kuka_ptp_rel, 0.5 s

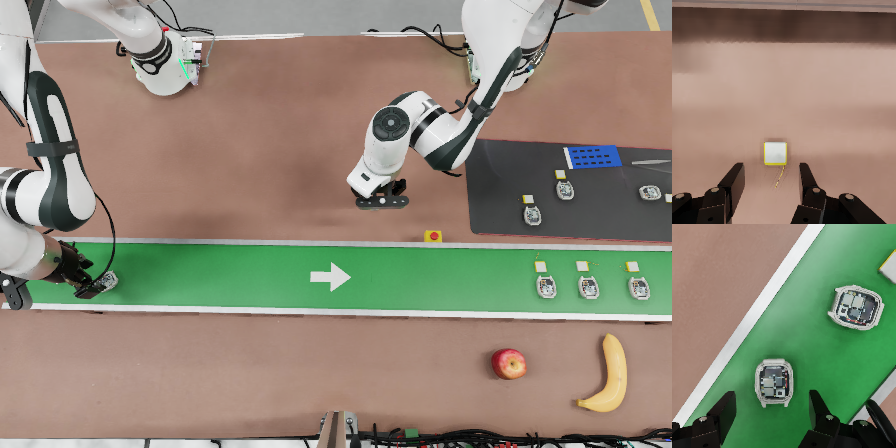R joints 8 28 -13 -100 9 129 46, 662 -558 138, 0 0 -100, -81 -59 0, 66. L joints -34 27 -11 -117 8 143 -50, 432 114 58, -1 0 -100, 2 -100 0, 49. Camera 859 22 1055, -33 -1 -94, 0 100 -2

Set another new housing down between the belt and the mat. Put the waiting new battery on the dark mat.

R: PTP_REL {A1 -0.40, A2 -0.05, A3 0.44, A4 -0.20, A5 -0.22, A6 0.24, A7 0.11}
R: GRIP(66.1)
L: PTP_REL {A1 -0.17, A2 0.14, A3 0.23, A4 -0.03, A5 -0.05, A6 0.18, A7 0.05}
L: GRIP(48.9)
